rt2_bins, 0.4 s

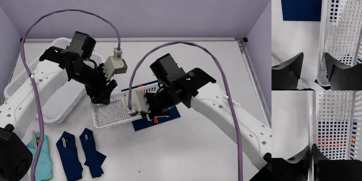R 284 -49 168, -4 60 -80, 96 25 14, 3. L 365 89 163, 8 -58 -81, -94 -32 14, 46. Camera 6 0 813, 50 -2 -87, -2 -100 1

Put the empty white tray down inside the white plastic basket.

0 128 129 128 129 129 128 255 124 128 122 129 132 128 120
